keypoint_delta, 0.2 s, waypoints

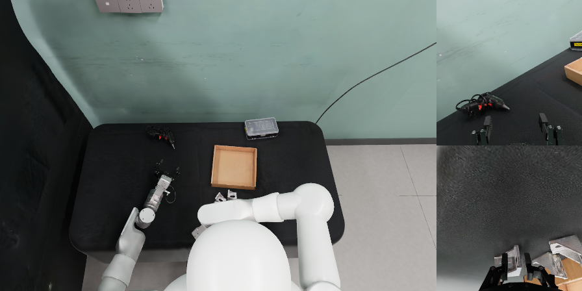R 76 1257 392, 30 90 31, -60 -7 80, 23. L -195 1192 579, 27 12 95, 90 33 -30, 70. Camera 1288, 2 87 50, 100 -2 0

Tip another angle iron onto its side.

R488472496502499500494499505
